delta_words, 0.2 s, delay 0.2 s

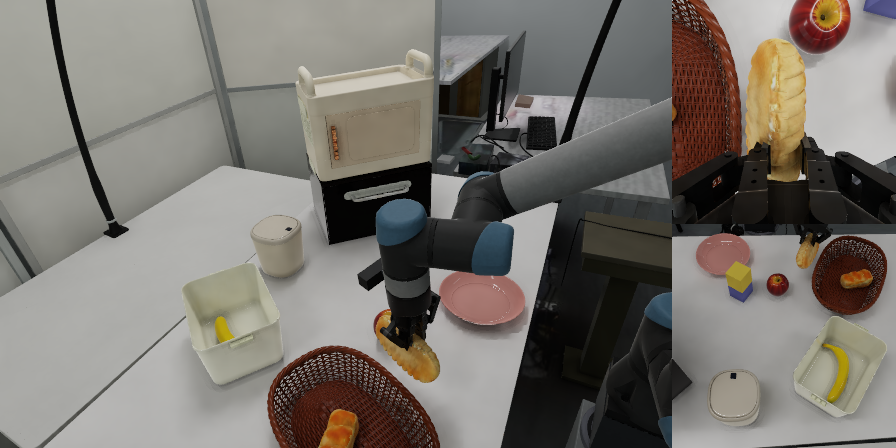R 86 615 548, 8 99 8, 79 -12 60, 22. Camera 758, -5 53 85, 100 10 0

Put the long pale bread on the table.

R right 46 down 60 away 12 tipaway 1 tipright 3 close 22
